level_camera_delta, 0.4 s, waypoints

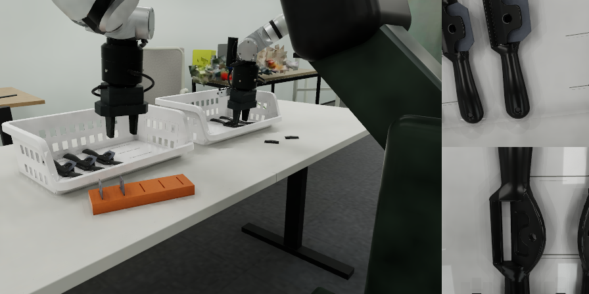R 71 269 1198, -8 99 7, 69 0 73, 38. L -230 201 781, -10 99 6, 76 4 65, 45. Camera 307, 0 30 95, 100 0 0

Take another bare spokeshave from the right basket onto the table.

R501522499500500500501 L500500500500500500501
